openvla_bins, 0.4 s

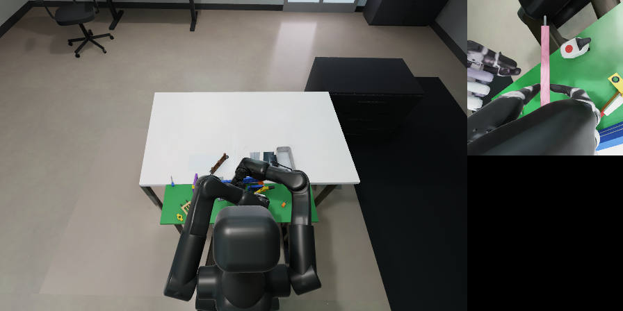R 34 202 1174, 34 84 43, -73 -5 69, 11, tips 3 95 165, 2 128 183, -10 96 122, -27 101 119, -48 106 117. L 58 229 1142, -71 -7 70, 65 31 69, 18, tips -4 105 163, -3 144 171, 7 110 114, 24 113 115, 42 111 114. Camera 1249, 1 -56 -83

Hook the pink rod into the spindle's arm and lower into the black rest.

128 128 128 128 128 128 0 128 128 128 128 128 128 128 128 128 128 128 128 128 128 128 111 131 106 99 147 110 66 128 128 128 128 128 128 128 128 128 128 128 128 128 128 128
